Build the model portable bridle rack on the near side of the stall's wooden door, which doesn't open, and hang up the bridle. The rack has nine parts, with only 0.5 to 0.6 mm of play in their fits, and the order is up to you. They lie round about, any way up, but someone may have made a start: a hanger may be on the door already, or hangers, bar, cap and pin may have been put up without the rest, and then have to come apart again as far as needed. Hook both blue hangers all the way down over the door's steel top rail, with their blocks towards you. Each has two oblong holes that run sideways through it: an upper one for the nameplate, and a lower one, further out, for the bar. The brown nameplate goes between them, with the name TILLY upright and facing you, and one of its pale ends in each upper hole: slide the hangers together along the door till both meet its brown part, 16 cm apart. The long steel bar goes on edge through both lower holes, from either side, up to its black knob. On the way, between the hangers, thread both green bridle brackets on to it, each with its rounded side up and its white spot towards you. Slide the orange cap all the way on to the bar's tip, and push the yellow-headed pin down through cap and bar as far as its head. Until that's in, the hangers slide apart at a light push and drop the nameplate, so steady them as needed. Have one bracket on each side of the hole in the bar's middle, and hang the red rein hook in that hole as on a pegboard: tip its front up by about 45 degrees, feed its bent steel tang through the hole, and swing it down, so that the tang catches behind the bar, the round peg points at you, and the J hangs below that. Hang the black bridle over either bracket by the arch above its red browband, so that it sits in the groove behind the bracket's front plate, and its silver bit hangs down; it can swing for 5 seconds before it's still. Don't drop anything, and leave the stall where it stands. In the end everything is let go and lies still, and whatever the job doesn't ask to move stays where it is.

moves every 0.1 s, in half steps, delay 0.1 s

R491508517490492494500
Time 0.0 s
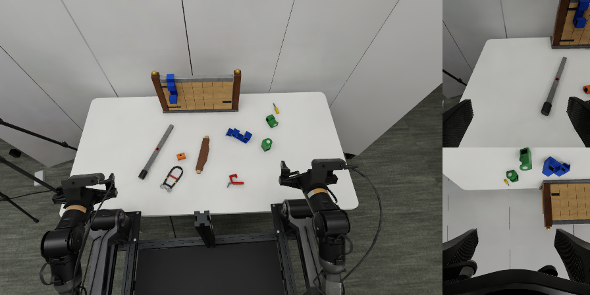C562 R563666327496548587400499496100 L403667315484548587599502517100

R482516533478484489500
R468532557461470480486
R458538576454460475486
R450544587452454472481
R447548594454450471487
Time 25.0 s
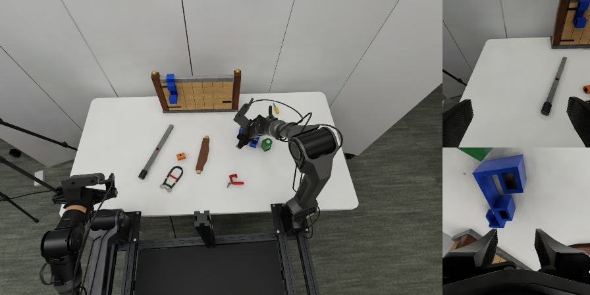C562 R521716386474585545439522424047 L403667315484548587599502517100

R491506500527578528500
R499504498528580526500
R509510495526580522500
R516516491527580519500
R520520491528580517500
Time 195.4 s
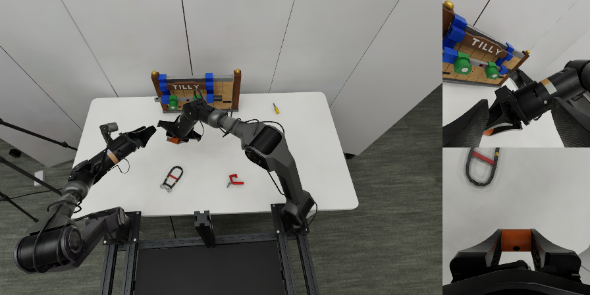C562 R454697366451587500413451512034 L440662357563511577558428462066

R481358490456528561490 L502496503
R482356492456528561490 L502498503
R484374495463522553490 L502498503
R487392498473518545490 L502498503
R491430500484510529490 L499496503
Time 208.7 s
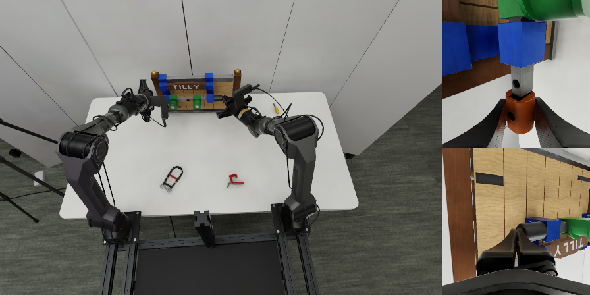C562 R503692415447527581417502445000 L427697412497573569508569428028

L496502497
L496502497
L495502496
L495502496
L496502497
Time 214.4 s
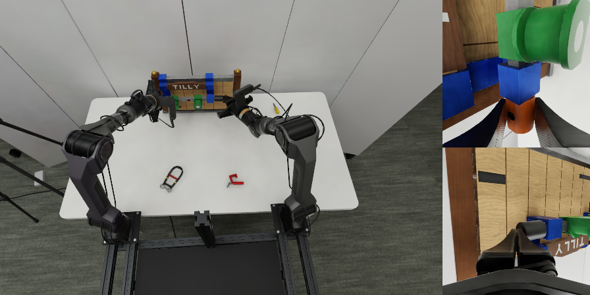C562 R503692415447526581417502445000 L435697412499572569509569428030

L498502501498500501510
R506502503 L484504500
R506502503 L475504500497494502500
R506502503 L475506500497494502500
R527498499500506500500 L479494487497494504500
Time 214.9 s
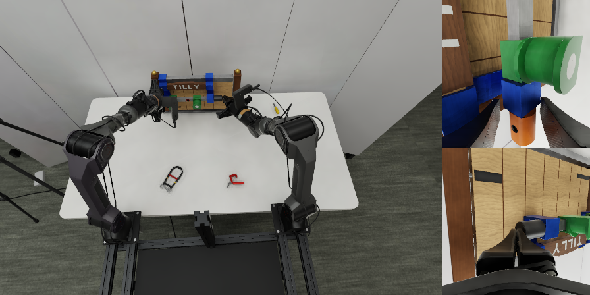C562 R502692415447526581417502444000 L438697412502572570507570429042

R548494496501510502500 L484482475
R573508496492518493514 L492468454501494493500
R591522502482524485506 L497460437504494482500
R608542522467532475507 L501468419510486460500
R623560536454540466505 L504476413514482439500
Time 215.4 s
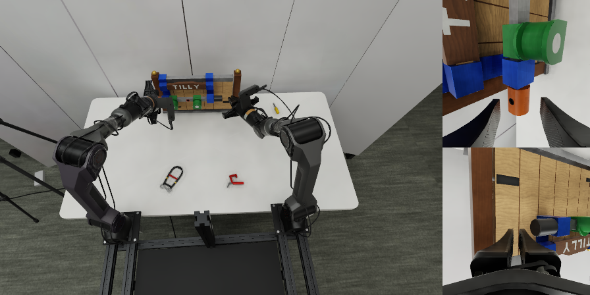C562 R512692414454532583413504450007 L436691405502571570513569429042

R633570545446540464515 L507482409517478424500
R635568544440540467511 L506484408516478418500
R637568540439534472513 L506480412514478419500
R594556521454522484508 L506484437509488438500
R590558514452518488500 L510484432506492437500
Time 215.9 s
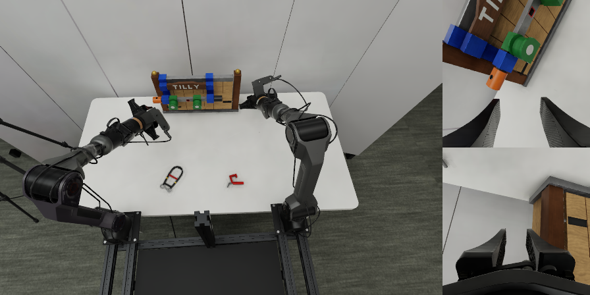C562 R536702425486566574405512471028 L436686387521557579557559442042

R598560519447514491500 L511484418506492428500
R613564526438514491500 L511480400504488417500
R623566523437508494500 L510476398504488413500
R618568514436504501500 L511476397504490413500
R594558505447500504500 L511480414502494426500
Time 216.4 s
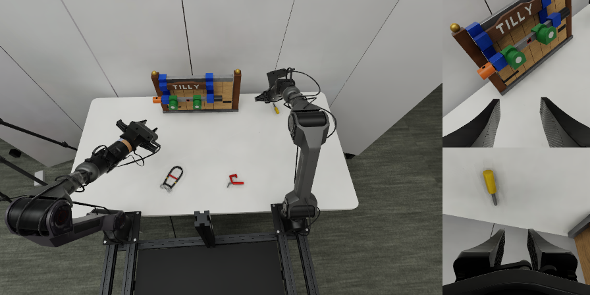C562 R558713433497588547404510475029 L435681370538538584584523451042

R573548496458498507500 L512482427500496438500
R540532489473498506500 L510488456500500463500
R514520488485498506500 L507494476501502481500
R500512491493500504500 L505500488501502493500
R496510493496500505500 L505502493
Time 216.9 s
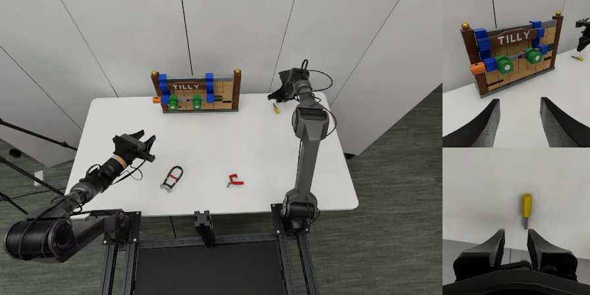C562 R570719434496596527404504474029 L435677360545524586589496455042

R497510495 L505504493
R497510495 L505502493
R497508495 L503502494
R498506497
hold
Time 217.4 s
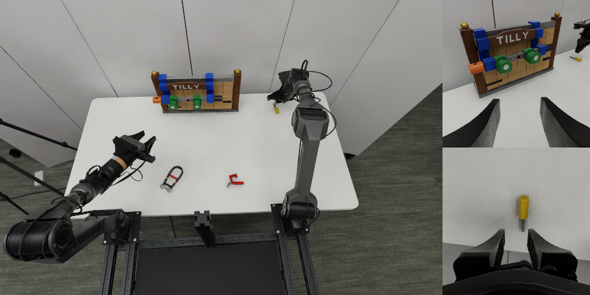C562 R569720433494596526404502473029 L436678359545523586589495455042

hold
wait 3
R497510504
R491522509501498497500
R489540513
R487550518
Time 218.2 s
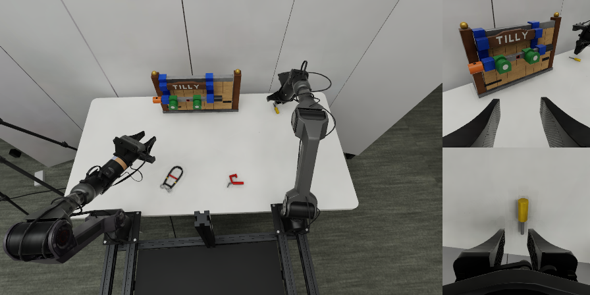C562 R569723433494597525404501473029 L436678359545523586589495455042

R487544521
R491534521
R494516517
R496502514
R497496511505498497489
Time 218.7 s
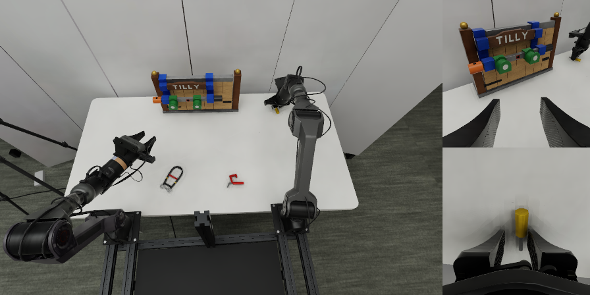C562 R567731435494597523404501473029 L436678359545523586589495455042

R497494511505498497489
R497494511505500497494
R498496508
R498498508
R500498504
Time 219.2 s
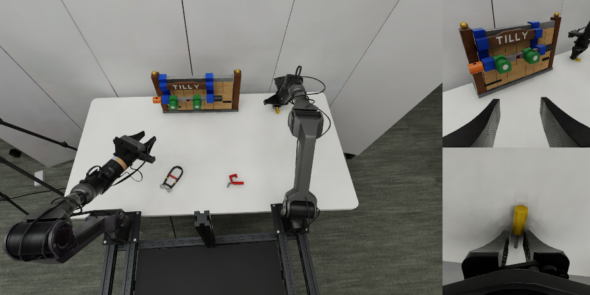C562 R567731436495597525404502472019 L436678359545523586589495455042

R501498502500500500482
R500498500500500500482
R500500500500500500495
hold
hold
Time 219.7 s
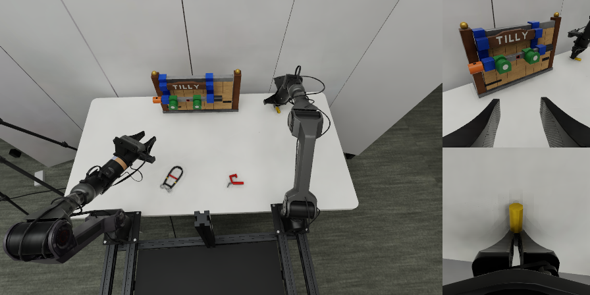C562 R567731436495596526404502472005 L436678359545523586589495455042

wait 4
R502486499 L516488521496510493506
R501472497500502500496 L531478542495520487506
R479456482494512510496 L556460572489536476507
R459442468489520518496 L570452589483550470505
R422438443481534531496 L565458580483548473500
R392444421475544541496 L554468564483544478500
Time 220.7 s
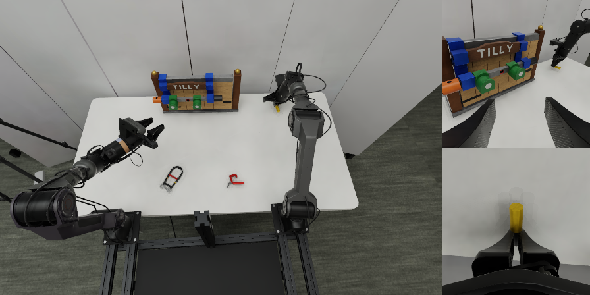C562 R565725434493597524402498480005 L444671371564521574577479439052

R373450408467552548496 L532486533489528488500
R367452405464556550496 L513496516493514495500
R368450407461558549496 L503502505
R369448408461558549496 L500502504
R369446413458558548496 L498500505
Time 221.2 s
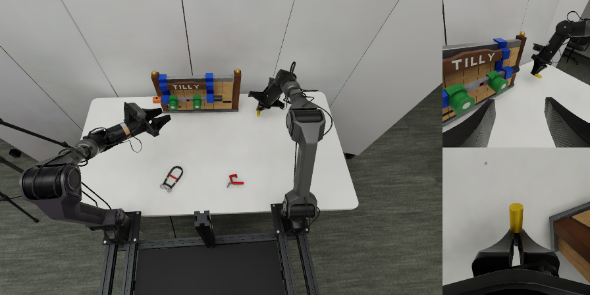C562 R542716417470595511407468520005 L450669377576519562565469430052

R368446416456556548496 L498500505
R367444423453556547496 L498500505
R367442426450554546496
R362440430447552545496
R360438434445550545496
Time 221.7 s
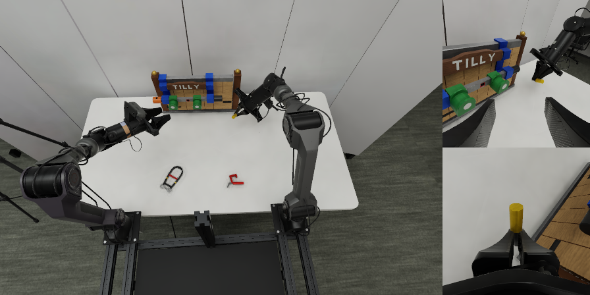C562 R518708403448585504434457561005 L450669377576520562565470430052

R359438437444548543496
R359436441442548544496
R358434447441546542496
R359432453440546540496
R363432455437542540496
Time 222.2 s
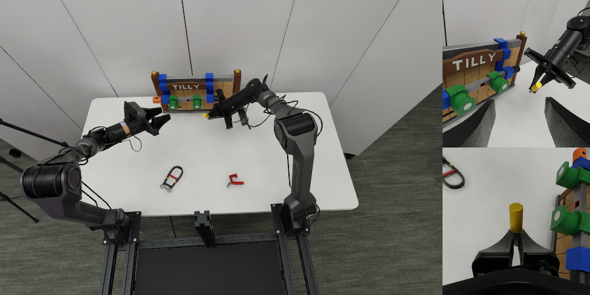C562 R486697388425565496474476594005 L450669377576520562565470430052

R365432456437542540496
R387440462445534533496
R407450469453528526496
R446470482469516518496
R475482496484510512496
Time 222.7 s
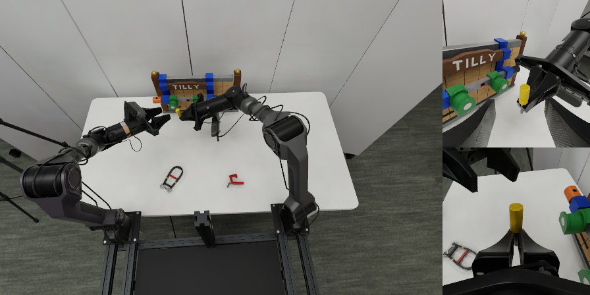C562 R463687379412548495499507600005 L450669377576520562565470430052

R493490504494504506496
R497494504496502505496
R497496502
R498496501
R498494501
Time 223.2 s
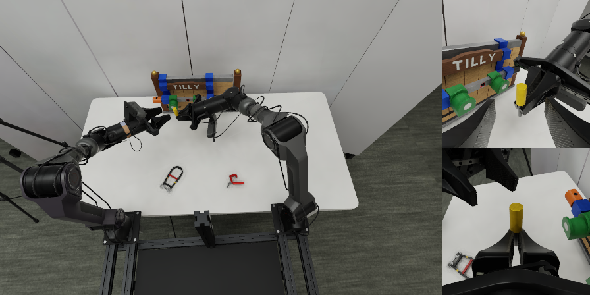C562 R460685378411545496502513599005 L450669377576520562565470430052

R500494500
hold
hold
hold
hold
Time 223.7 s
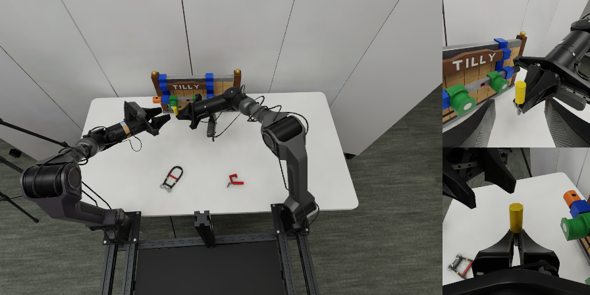C562 R459685378410543496503514599005 L450669377576520562565470430052

hold
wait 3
L506500503
L513502507501502502500
L518504513
L525506516501502506500
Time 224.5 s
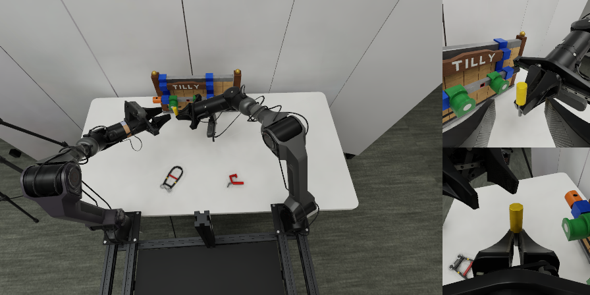C562 R459685378410543496502514599005 L451669378577520561564470429052

L527506519501500506500
L526508522
L526508522
L526508522
L521506518
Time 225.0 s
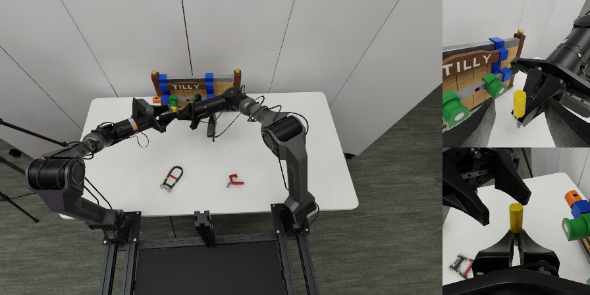C562 R459685378410543496502514599005 L456670381577521560564471429052

L516506516
L510504510
L506502506
L504500503501498502474
L502500503501498502474
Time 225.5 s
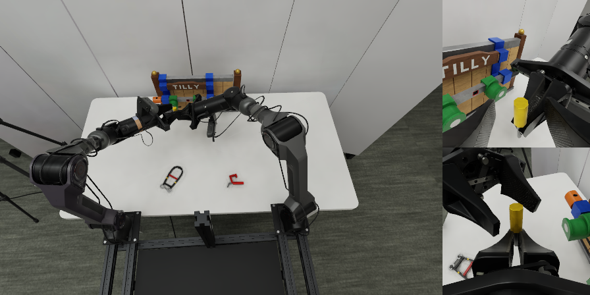C562 R459685378410543496502514599005 L458671383577521560564471429046

L502500503501498502487
L501500502
hold
hold
L502500499501500502474
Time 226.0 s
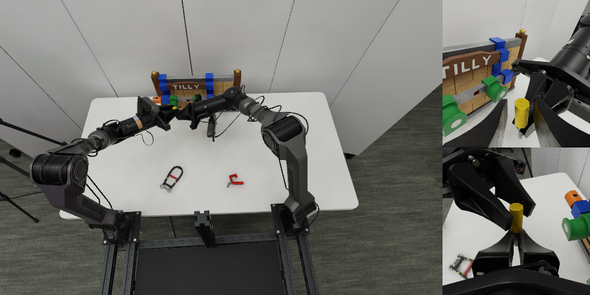C562 R459685378410543496502514599005 L458671384576522561565472429027

L502500499500500500474
L498500501500500500487
L500500500500500500487
L500500500500500500487
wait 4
R500500500502500499515 L500500500500500500509
R500500500500500500515
R500500500500500500510
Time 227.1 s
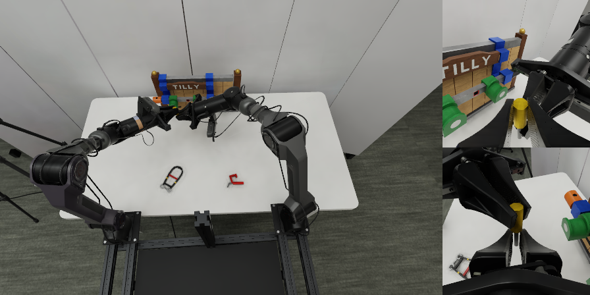C562 R459685378410543496502514599014 L459671384576522561565472429014

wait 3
R514494501
R529486502
R553480500508498498500 L482500517504498503500
R571478497515496494500 L463500537507496508500
R587490488536490487500 L434500567512492514500
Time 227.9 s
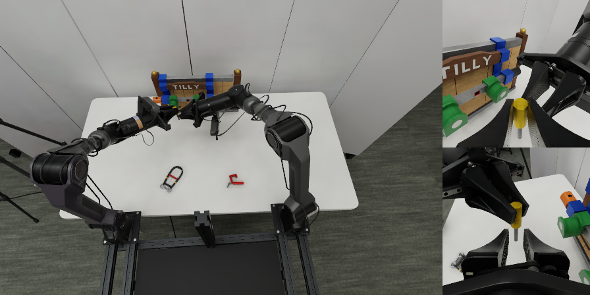C562 R464682379410543497502513599019 L458671385576522562565473429014

R595500481552484482500 L412504584516492516500
R598508475567478476500 L399506591518492520500
R598510475572476473500 L395506591519492522500
R599512477576476471500 L413508583515494519500
R601512480577478470500 L432510575512496514500
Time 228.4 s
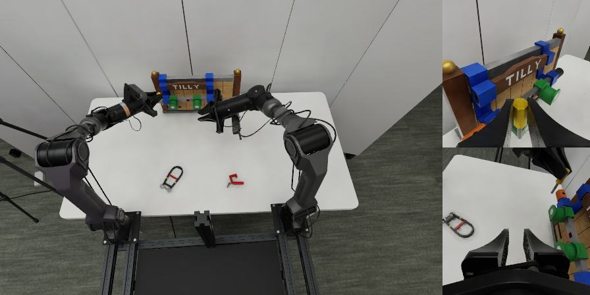C562 R483680375415553503488475596019 L439672403568523570573489433014

R602514482578478468500 L465512556507498508500
R603512484577478466500 L489512543
R603512484578478463500 L499508523
R601510485577478462500 L501504511
R601510485576478460500 L502502503
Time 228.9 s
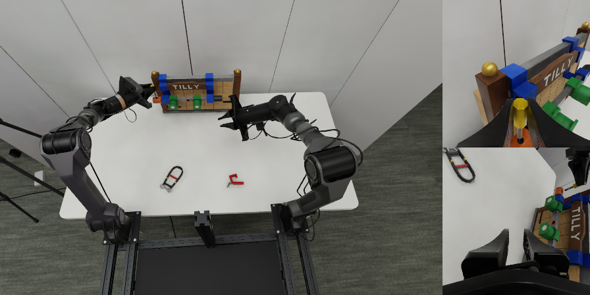C562 R504679371424562519464435567019 L433674413566523572575495434014

R602508486575480458500
R601508485573480455500
R599506484573480450500 L502504499
R596506483571482447500
R596504483568484446500
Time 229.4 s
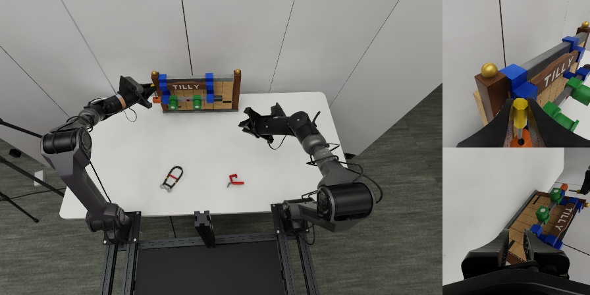C562 R523678367436565541437425521019 L433674413566523572574495433014

R595504481566486442500
R592502481565488441500
R590502481563490437500
R589500482560492435500
R586498482556496432500
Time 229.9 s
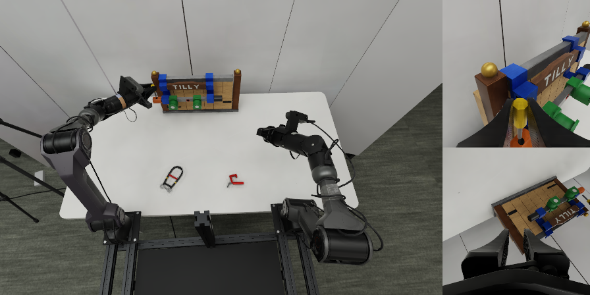C562 R540675362454561565414452484019 L433674413566524572574495433014

R583498481552498430500
R569498484544500439500
R557498487535502448500
R538498495521504468500
R523502501509504483500
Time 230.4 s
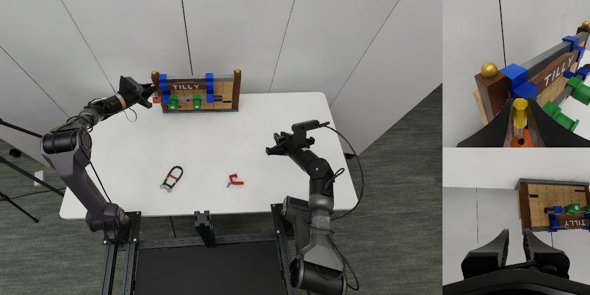C562 R551672357474551582404497471019 L433674413566524572574495433014

R515502503503504494500
R514504504503506496500
R510504501
R508504502
R508502502
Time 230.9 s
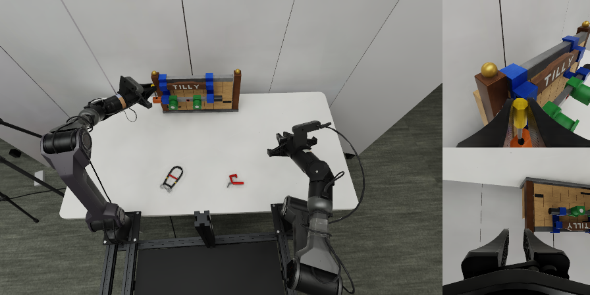C562 R553672357477549584404502472019 L433674413566524572574495433014

R505502502
hold
hold
hold
hold
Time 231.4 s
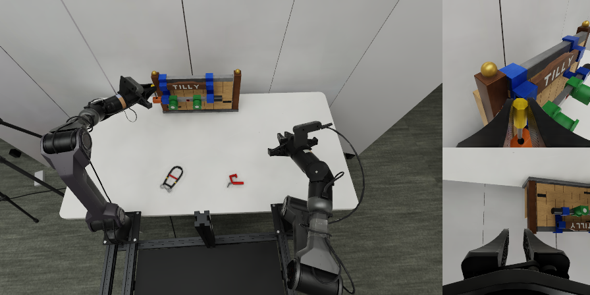C562 R554672357478549584403502474019 L433674413566524572574495433014

hold
L500502500
L501506497
L499508498
L499510498
L497508499
L498504501
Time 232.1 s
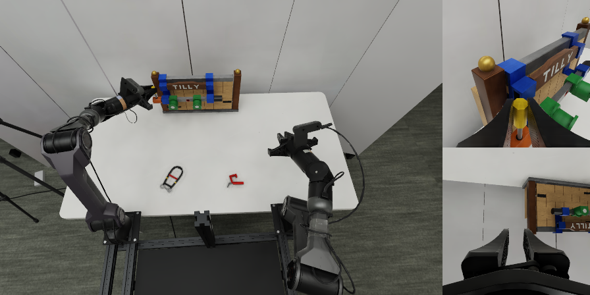C562 R554672357478549584404502474019 L433676413566525571574495433014

L498502501
L498502501
L500504500
hold
hold
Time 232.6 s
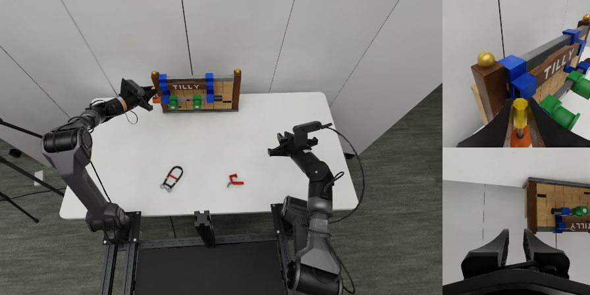C562 R554672357478549584404502474019 L433677413565525571574496433014

hold
hold
hold
hold
hold
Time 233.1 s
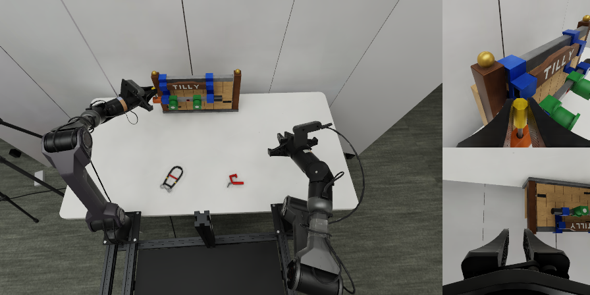C562 R554672357478549584404502474019 L433678413566524571574496433014

hold
L500502500
L500504500
L501508502
L501510502
L500516500
L500516500
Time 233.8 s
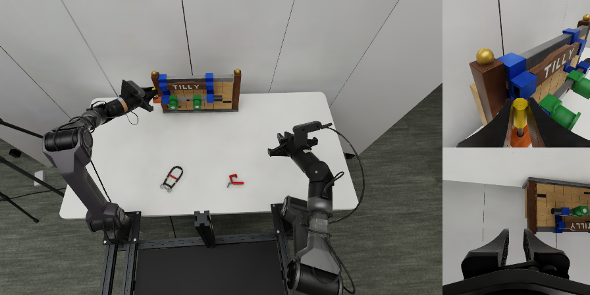C562 R554672357478549584404502474019 L433679413566524571574495433014

L500512500
L500512500
L501514502
L501512502
L500512500
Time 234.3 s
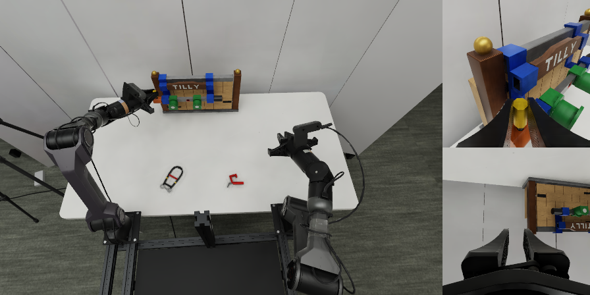C562 R554672357478549584404502474019 L433682413566524571574495433014

L500512500
L500510500
L500510500
L500508500
L500508500
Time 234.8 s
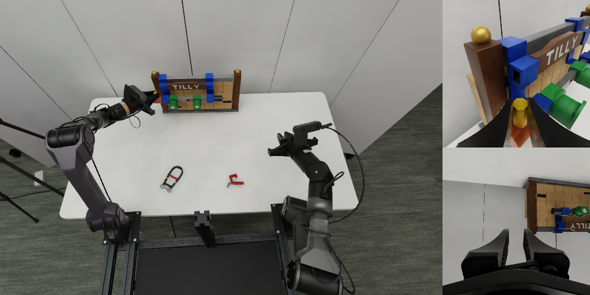C562 R554672357478549584404502474019 L433684413566524571574495433014

L500506500
L500506500
L500506500
L500506500
L500506500
L500506500
L500506500
L500506500
L500506500
L500506500
L500506500
L500504500
L500504500
L500504500
L500504500
L500504500
L500504500
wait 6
R486518499487494501500 L500502500499500498514
R472536495474488503500 L500502500499500498511
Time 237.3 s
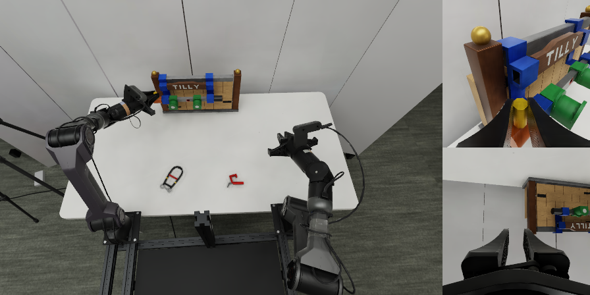C562 R553672357478550584404502473019 L433685413566523572574495433017

R453562490455484505515 L489490488
R442576487440482504515 L479468479507502501500
R432586481432484501521 L473458451506498499500
R432590476431486495515 L468452431506494499500
R428590469432490490515 L490448400504488500500
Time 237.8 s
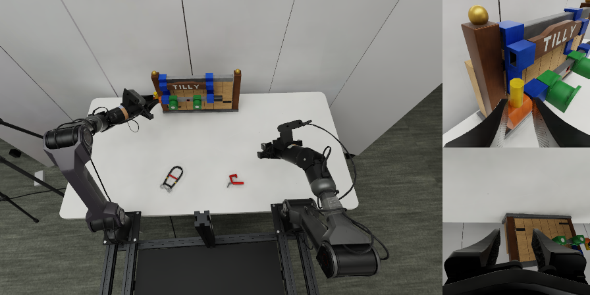C562 R542687355467575558408489463044 L431687408565527571575493434025

R428590465434492484509 L511448380504482500500
R426588461438498475500 L522452366504476500500
R426588459444502469500 L526456362506474499500
R427588456452506463500 L523460361510474497500
R428588453459508459500 L520464360513476495500
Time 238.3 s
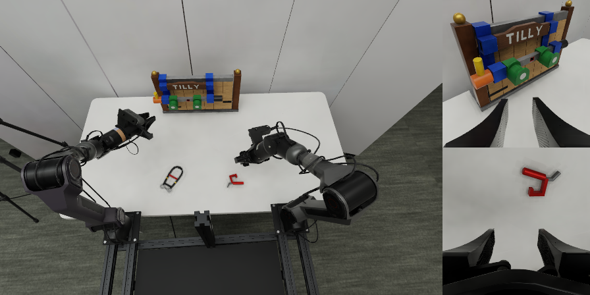C562 R525707348478596517407485465056 L434682380554530578583493445025

R442576457469510460500 L512470383515480494500
R456564463478510464500 L506476408515486494500
R478538478487508477500 L500478452511490496500
R494518490495504487500 L499478482510494497500
R504506495496502493500 L497478499508498498500
